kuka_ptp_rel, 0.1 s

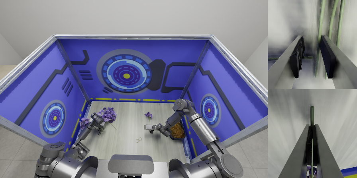R joints -2 93 -62 -94 -129 -40 145, 452 -156 46, 33 18 -93, -3 98 18, 1. L joints 60 74 -65 -90 -21 116 -25, 451 401 18, 0 1 -100, -28 -96 0, 21. Camera -90 -21 1312, 67 3 -75, 3 -100 -2

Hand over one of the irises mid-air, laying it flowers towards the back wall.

R: PTP_REL {A1 -0.31, A2 0.00, A3 0.00, A4 0.10, A5 -0.21, A6 -0.12, A7 0.14}
R: GRIP(0.0)
L: PTP_REL {A1 0.02, A2 0.01, A3 0.03, A4 0.08, A5 0.03, A6 -0.09, A7 0.01}
L: GRIP(19.0)
